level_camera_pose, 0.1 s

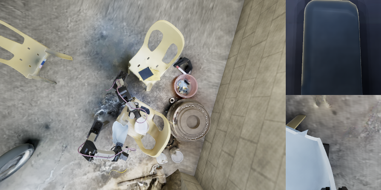R -240 1364 -442, -7 100 4, -28 2 -96, 5. L -108 1474 -97, -13 98 -16, -98 -10 18, 86. Camera 1494, 0 100 5, 100 0 0
R440841140493600504472502404005 L473869226487598484402490518086

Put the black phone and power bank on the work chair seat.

R440841140493600504472502404000 L473869224486597480402490519090
